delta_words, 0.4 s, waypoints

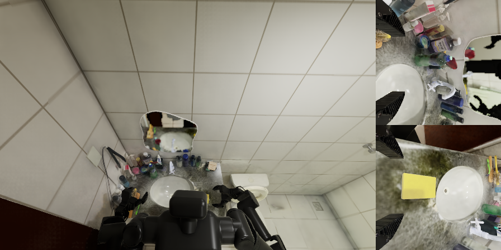R 206 1245 368, -69 72 10, 14 0 99, 105. L -330 1086 370, 20 58 79, 97 3 -26, 105. Camera 1309, 1 73 68, 100 -1 0

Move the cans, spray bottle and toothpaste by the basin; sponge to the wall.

R left 23 down 24 away 6 ccw 6
